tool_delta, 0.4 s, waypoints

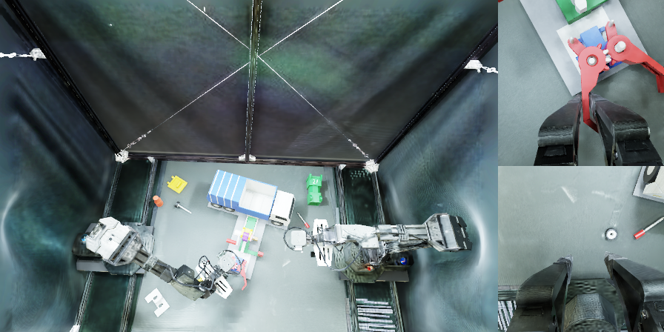R 258 1067 204, -17 98 1, 3 0 100, 32. L -62 1203 138, 34 86 38, 74 0 -67, 7. Camera 1257, 3 90 44, 100 -3 0

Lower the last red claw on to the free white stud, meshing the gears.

R500500500500500499499 L494500509500499501493
